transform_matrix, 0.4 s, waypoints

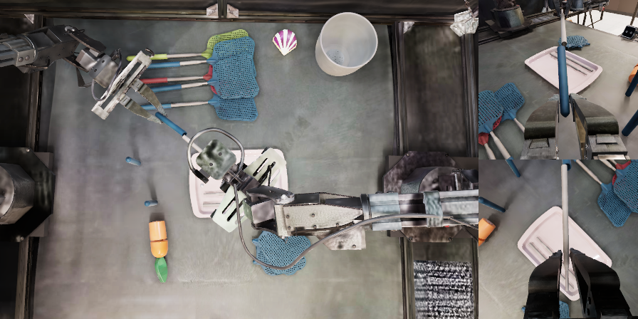R 35 -19 164, 28 33 -90, 77 -64 0, 7. L 159 124 108, -61 -75 -27, -78 63 0, 11. Camera 0 -9 854, 10 -4 -99, 1 -100 4
right matrix: 0.578 0.767 0.277 0.035 0.695 -0.641 0.326 -0.019 0.428 0.004 -0.904 0.164; gripper: 0.007
left matrix: -0.165 -0.776 -0.608 0.159 -0.207 0.631 -0.748 0.124 0.964 0.003 -0.265 0.108; gripper: 0.011

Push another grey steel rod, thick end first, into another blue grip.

right gripper: 0.000
left matrix: -0.166 -0.773 -0.612 0.155 -0.211 0.634 -0.744 0.124 0.963 0.006 -0.268 0.113; gripper: 0.000
